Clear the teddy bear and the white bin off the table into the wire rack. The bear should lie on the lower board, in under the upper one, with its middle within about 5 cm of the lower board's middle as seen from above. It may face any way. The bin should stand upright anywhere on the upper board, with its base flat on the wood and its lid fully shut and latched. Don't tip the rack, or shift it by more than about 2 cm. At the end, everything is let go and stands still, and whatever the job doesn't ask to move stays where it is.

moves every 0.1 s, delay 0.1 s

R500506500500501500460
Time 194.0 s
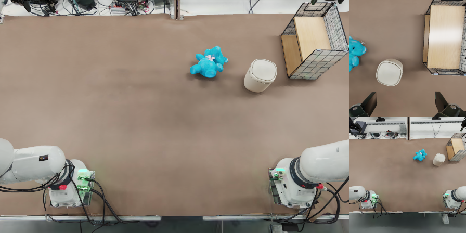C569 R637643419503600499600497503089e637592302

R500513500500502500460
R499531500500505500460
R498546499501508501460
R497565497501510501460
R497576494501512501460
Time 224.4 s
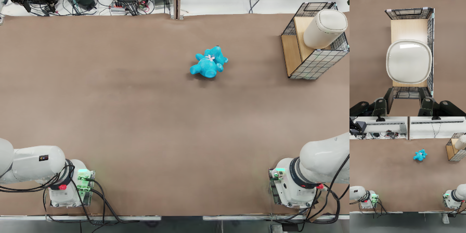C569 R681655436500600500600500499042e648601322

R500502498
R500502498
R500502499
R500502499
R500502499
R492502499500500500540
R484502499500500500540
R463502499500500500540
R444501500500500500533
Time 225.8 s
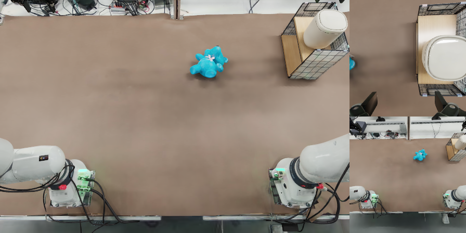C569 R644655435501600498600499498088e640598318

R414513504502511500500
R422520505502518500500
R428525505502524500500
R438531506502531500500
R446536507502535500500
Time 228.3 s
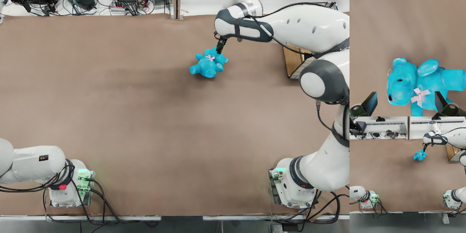C569 R559720433502600498459499409088e610613331

R492504512502502503500
R492503512502502503500
R492503511501502503500
R492504510501501503500
R492504510
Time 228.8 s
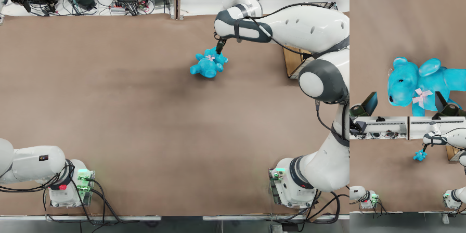C569 R559720433502600498459499409088e610614332

R492504510
R492504510
R492504510
R493504509
R494504508
R496504506
R498503504
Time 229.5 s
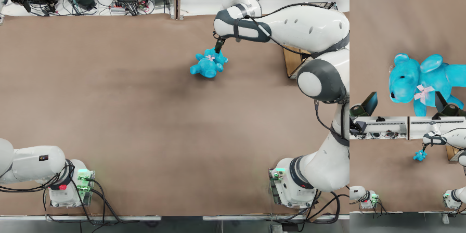C569 R558721435500600500458500409088e609615333

R499501502
hold
hold
hold
hold
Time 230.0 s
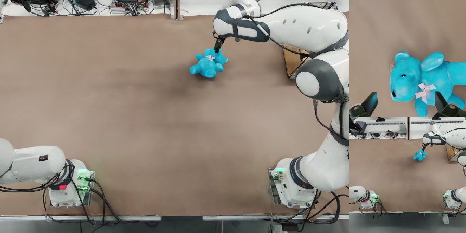C569 R557721436499600500458499409088e609616333

hold
R498505501
R495509503
R492520506
R489529508
R490534507
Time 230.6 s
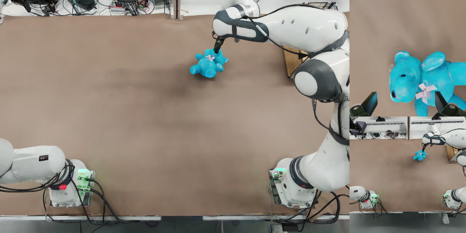C569 R556725437499600499458499409088e608618335

R492536505
R494528503
R496520502
R496509501
R497502501
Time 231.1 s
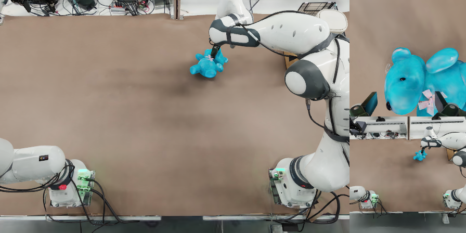C569 R555736438500600499458499409088e606623338

R497498500
R497498500
R497498499
R498499499
R498499499
R498499499
R498499499
R498499499
R498499499
R498499499
hold
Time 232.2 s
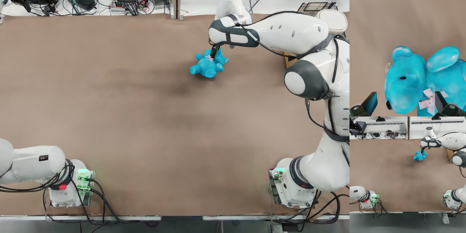C569 R554736438499600499459499409088e606624338

hold
hold
hold
hold
R501500499500501499460
R501500499500501499460
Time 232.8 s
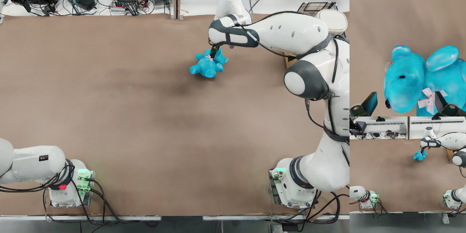C569 R554736438499600499459499409088e606624338

R501500499500501499460
R501500500500501499460
R501501498500501499460
R501502497499501499460
R501502497499500499460
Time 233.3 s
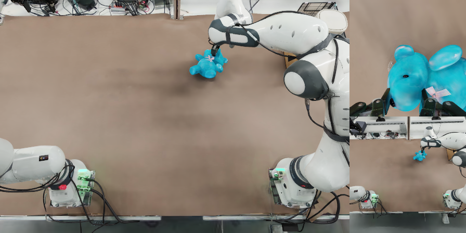C569 R554735439499600500458499409048e606624338

R501502497499500499460
R501502497
R501502497
R501502497
R501502497
R501495497
R501488497
R504478498499498499490
R507469500500496500490
R518470505500488500490
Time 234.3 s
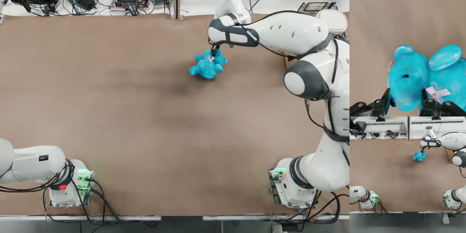C569 R554733438500600499459499409048e606623338

R529474507500480500490
R544482511500470500490
R554489513500464500490
R560493513500460500490
R561494511500458500490
